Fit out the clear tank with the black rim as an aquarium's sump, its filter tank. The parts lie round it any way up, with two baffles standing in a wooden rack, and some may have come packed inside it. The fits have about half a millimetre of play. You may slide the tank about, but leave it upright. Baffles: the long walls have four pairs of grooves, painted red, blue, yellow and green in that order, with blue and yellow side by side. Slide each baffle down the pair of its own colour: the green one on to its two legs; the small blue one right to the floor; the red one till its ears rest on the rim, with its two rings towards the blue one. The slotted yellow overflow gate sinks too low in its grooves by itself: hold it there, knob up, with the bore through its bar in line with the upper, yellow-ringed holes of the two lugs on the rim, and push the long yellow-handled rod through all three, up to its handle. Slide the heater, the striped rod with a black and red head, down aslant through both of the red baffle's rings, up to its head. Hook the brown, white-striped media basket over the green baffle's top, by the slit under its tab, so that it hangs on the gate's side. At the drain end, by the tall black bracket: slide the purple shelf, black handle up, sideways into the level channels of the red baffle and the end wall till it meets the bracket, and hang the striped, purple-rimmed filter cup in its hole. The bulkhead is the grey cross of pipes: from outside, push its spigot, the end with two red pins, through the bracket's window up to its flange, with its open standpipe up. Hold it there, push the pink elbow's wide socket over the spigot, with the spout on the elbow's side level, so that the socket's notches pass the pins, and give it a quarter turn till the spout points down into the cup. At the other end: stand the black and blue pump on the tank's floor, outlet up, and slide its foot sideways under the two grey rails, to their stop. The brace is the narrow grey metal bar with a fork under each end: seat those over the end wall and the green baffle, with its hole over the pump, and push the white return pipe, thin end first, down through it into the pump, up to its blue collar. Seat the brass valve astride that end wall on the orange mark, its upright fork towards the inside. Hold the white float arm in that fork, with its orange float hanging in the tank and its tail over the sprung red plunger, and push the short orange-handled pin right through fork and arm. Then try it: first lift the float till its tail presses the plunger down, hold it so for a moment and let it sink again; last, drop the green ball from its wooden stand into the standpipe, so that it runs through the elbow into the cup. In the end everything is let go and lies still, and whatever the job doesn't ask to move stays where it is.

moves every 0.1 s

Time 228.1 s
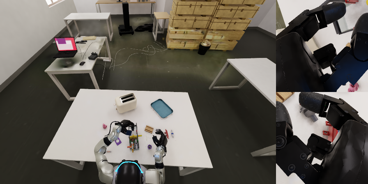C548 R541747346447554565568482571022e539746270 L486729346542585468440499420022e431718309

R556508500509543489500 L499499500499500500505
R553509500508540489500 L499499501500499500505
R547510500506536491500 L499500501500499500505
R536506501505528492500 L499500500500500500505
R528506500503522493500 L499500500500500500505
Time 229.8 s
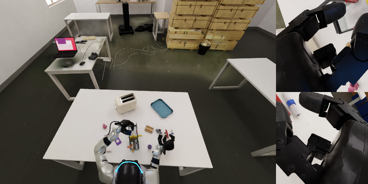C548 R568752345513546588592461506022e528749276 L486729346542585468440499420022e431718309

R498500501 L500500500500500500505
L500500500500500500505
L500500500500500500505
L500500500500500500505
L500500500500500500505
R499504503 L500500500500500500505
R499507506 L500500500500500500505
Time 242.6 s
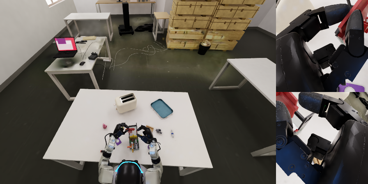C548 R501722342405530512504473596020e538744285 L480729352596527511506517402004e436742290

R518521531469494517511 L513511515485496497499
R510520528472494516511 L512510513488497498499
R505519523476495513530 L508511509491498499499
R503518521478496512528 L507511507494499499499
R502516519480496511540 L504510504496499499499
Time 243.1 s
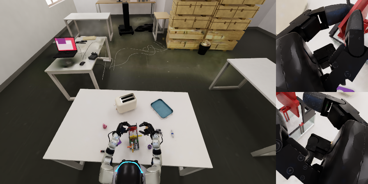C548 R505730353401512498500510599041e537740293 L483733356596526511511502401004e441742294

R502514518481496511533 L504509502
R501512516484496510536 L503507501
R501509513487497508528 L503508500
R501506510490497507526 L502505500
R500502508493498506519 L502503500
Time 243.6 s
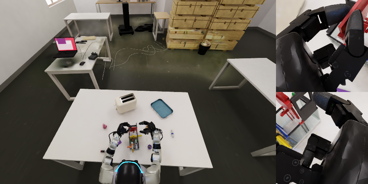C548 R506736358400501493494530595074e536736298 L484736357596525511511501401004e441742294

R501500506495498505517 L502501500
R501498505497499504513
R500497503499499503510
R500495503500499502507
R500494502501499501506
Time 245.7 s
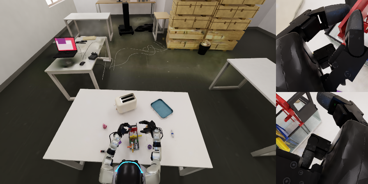C548 R506736360400496491490534594088e536734300 L484739357596525511511502401004e442743292

L500504499
hold
hold
hold
hold
L500507500
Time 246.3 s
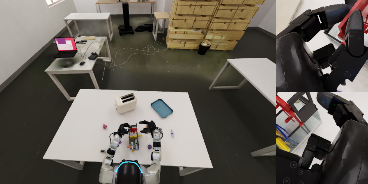C548 R506736360400496491490534594088e536734300 L484740357596525511511501401004e442744292

L500514500
L500513501
L500511501501501499500
L500510500
L500510500
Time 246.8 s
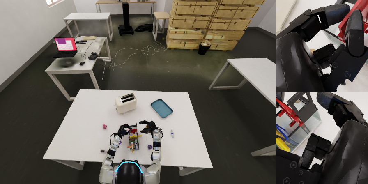C548 R506736360400496491490534594088e536734300 L484746357596525510510502401004e442745290

L500509500
L501506500
L500506500
L500507500
L500508500
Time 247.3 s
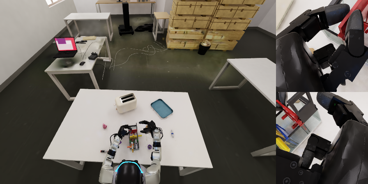C548 R506736360400496491490534594088e536734300 L484749357596525510510502401004e442745289

L501505500
hold
hold
hold
L500501500500500500521
L500501500500500500521
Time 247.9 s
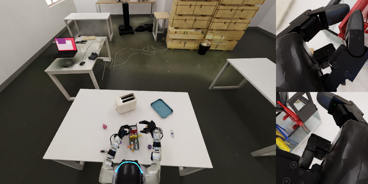C548 R506736360400496491490534594088e536734300 L484750357596524510510502401007e442745289

L500501500500500500515
L500500500500500500511
L500500500500500500508
L500500500500500500507
L500500500500500500506
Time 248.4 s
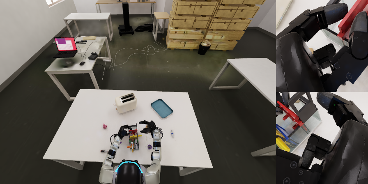C548 R506736360400496491490534594088e536734300 L484750357596524510510502401014e442745289

L500500500500500500506
L500500500500500500505
L500500500500500500505
L500500500500500500505
L500500500500500500505
L500500500500500500505
L500500500500500500505
R510503499499505496500 L498493500500500500505
R520506498498509492500 L496487499500500500505
R540511496496516485490 L490474499501501500505
R554514496495521480490 L484464499503501499505
R564517495494525476484 L480459498505502498505
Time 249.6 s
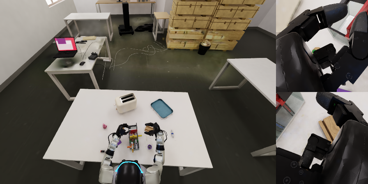C548 R520741357402515510515539591083e542735295 L480742356596525510509504401015e439744290

R568517495493527474486 L478461497505501497505
R570518494493529473480 L481468497505501497505
R572518494493529473485 L485474498504501498505
R573519494493529473480 L492484499502501499505
R575519494493530472485 L496491500501500499505
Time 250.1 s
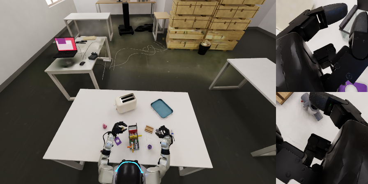C548 R549749354426553541563533571057e549734290 L474732356597523510508509401015e435741291

R575521493492530472484 L498495501501500499505
R577522491491531472489 L498496501501500499505
R570522490489530472493 L499497501501500499505
R561520491487529473500 L498497501500500499505
R542516493487524478500 L499498501500500500505
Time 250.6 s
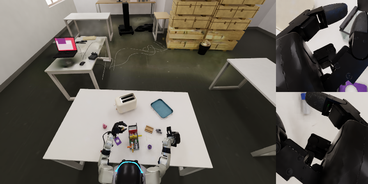C548 R576757351472580553593510534045e549733292 L474731356597522510508509401015e435741291

R530515493486520482500 L499499500500500500505
R521512492488515486494
R517510493489512489494
R513506494492508492495
R509503496495506494500
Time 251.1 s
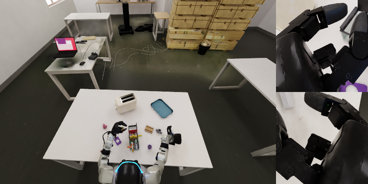C548 R583761349494590544599499516040e545731298 L474731356597522510508509401015e435741291

R507502496496504495500
R505501498497503495500
R505500498497503495500
R505500499497503495500
R505500499497502496500
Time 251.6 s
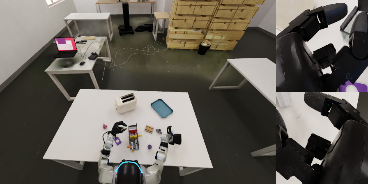C548 R584762349499591541599496512040e544730299 L474731356597522510509509401015e435741291

R504500499498501497500
R503499499499500497500
R503498499499500497500
R503498499499500497500
R503498499499500497500
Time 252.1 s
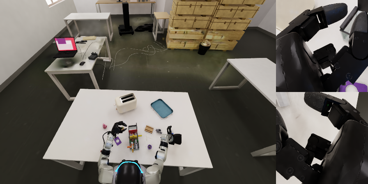C548 R584762349500592540599495511040e544730300 L474731356597522510509509401015e435741291

R502499499
hold
hold
hold
hold
R499505502500499500500
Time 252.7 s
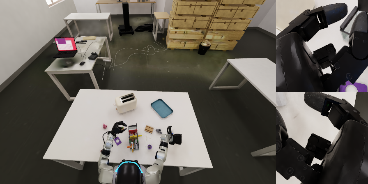C548 R585762349502592540599493511040e544730300 L474731356597522510509509401015e435741291

R498510504500498500500
R498513504499497501500
R497511504500498502500
R498508504
R499508503
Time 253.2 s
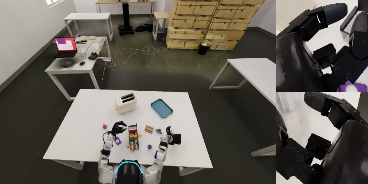C548 R584766350501592539599493514040e543730300 L474731356597522510509509401015e435741291

R499508503
R498509503
R498506502
R498503502
R498502501
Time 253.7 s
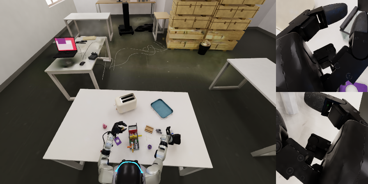C548 R584768350501592539599493514040e543729301 L474731356597522510509509401015e435741291

R498502501500499502462
R498502501500499502462
R499502500500500501475
R500501499500500501489
R500501499500500501489
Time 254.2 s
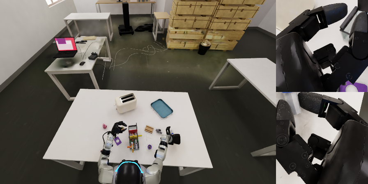C548 R584769351500592540599494515014e543729301 L474731356597522510509509401015e435741291

R499501499500500501489
hold
hold
hold
hold
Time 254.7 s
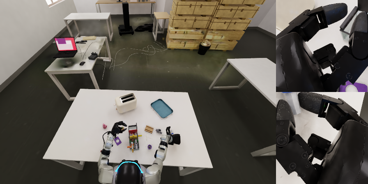C548 R584769351499592540599494515014e543729301 L474731356597522510509509401015e434741290

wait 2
R500498500 L498498496504501499505
R500496500 L496496492507503499505
R499493500 L494492486514505498508
R499490500 L492488481519506497508
R498488501502498498490 L491486477524507496508
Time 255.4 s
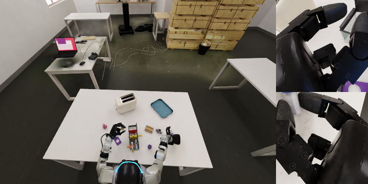C548 R583768350498592539599496515014e543730301 L471730351598518509505520402017e433743285

R497487501503497498490 L490483475526508496507
R495488501504496498490 L494484475525508496506
R493489502505495499490 L498486476524507496506
R491488503505494498490 L508488479521506496506
R489488502506493498490 L516491481518505497506
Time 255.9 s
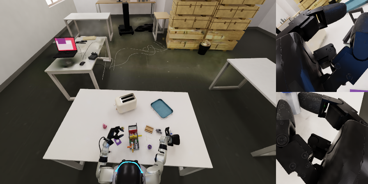C548 R580765349496591542598495521014e544734295 L470723340600508503498554416019e434746277

R487487502507492498490 L520494485513504498507
R484487501508491498490 L520497488509504499506
R481484501509489498490 L513498493505503500506
R479482500510488498490 L507500496503502500505
R478481501511487498490 L503500498501501500505
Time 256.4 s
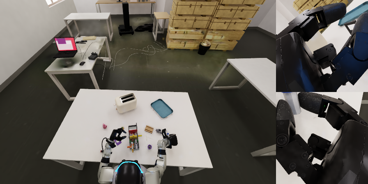C548 R571762348489587549593492536014e544739288 L475722337600507500496563423020e437747276

R479481500511488498490 L503501498500500500505
R479482500511488498490 L503501499499500500505
R479482500510487499490 L503501499500500499505
R477482499511486499490 L502501500500501499505
R476481498512486498490 L501501500500500500505
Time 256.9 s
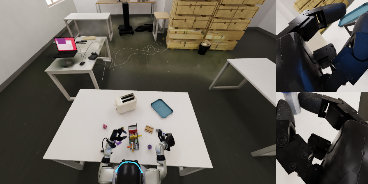C548 R561757346479580556584485552014e544743279 L475722336600506500496563423020e437747276

R467477497515481498490 L500501500499500500505
R458474496518476499490 L500500500500500500505
R446468494522470499490 L500500500500500500505
R440464493524467498490 L500500500500500500505
R435461492526464498490 L500500500500500500505
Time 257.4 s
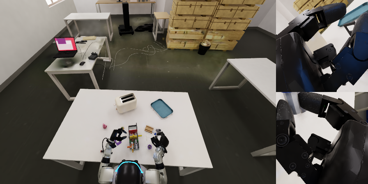C548 R540748344456566561557468575014e543745268 L476722336600506500496563423020e437747276

R433460492527463498490e496502484 L500500500500500500505
R434462490527463498490e498501492 L500500500500500500505
R434463489526463498490 L500500500500500500505
R434465488525464498490 L500500500500500500505
R435469489523466499490 L500500500500500500505
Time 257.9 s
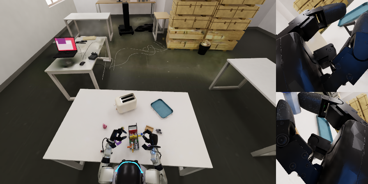C548 R510733341426546548512438577014e543745267 L476722336600506500496563423020e437747276

R446478491517475500490 L500500500500500500505
R457486494511483500490 L500500500500500500505
R472493497506493500490 L500500500500500500505
R480495500503497500490 L500500500500500500505
R487498501 L500500500500500500505
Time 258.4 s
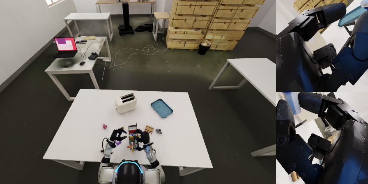C548 R493728339417542537495429570014e540746274 L476722336600506500496563422020e437747276

R490497502 L500500500500500500505
R495498502 L500500500500500500505
R499497502 L500500500500500500505
R502497502 L500500500500500500505
R502496502 L500500500500500500505
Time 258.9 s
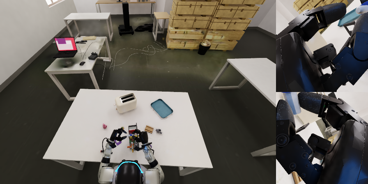C548 R491729339417542536494429570014e539746275 L476722336600506500496563422020e437747276

R502496502 L500500500500500500505
R502496502 L500500500500500500505
R502497502 L500500500500500500505
R502497501 L500500500500500500505
R501499501 L500500500500500500505
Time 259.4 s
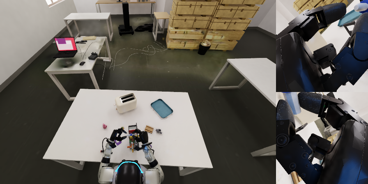C548 R492728339417541538496428569014e538746275 L476722336600506500496563422020e437747276

L500500500500500500505
L500500500500500500505
L500500500500500500505
L500500500500500500505
L504500499502500500505
L508501499503500501505
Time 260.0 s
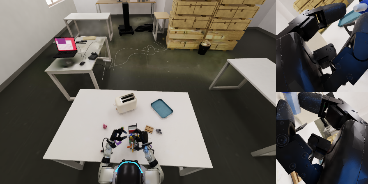C548 R492728340417541538496428569014e538746275 L476722336600507500496564423020e437748276

L510501499503500501505
L509502499502500501505
L509501499502500500505
L509500500502500500505
L509500500501500500505
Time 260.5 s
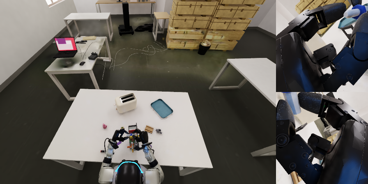C548 R492728340417541538496428569014e538746275 L480723336600508500495566425020e439748276

L507500500500500500505
L505499500500500500505
L503499500500500500505
L502499500500501499477
L502499500501501499477
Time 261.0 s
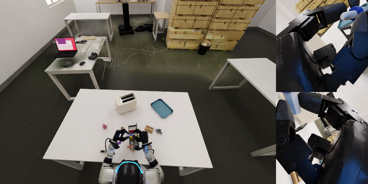C548 R492728340417541538496428569014e538746275 L481723336600508501495566425012e440748276

L501499500501501499485
hold
hold
hold
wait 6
R500500500500500500521
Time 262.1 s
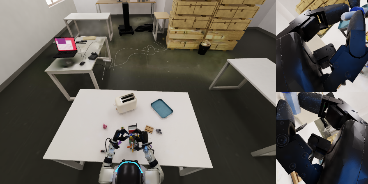C548 R492728340417541538496428569014e538746275 L481723336600507501495566425008e440748276

R500500500500500500521
R500500500500500500515
R500500500500500500511
R500500500500500500508
R500499499500500500506
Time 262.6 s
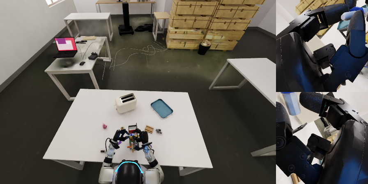C548 R492728340417541538496428569024e538746275 L482723336600508500495567426008e440748276

R500500500500500500505
R500499499500500500505
R500499499501500500505
R500499499501500500505
hold
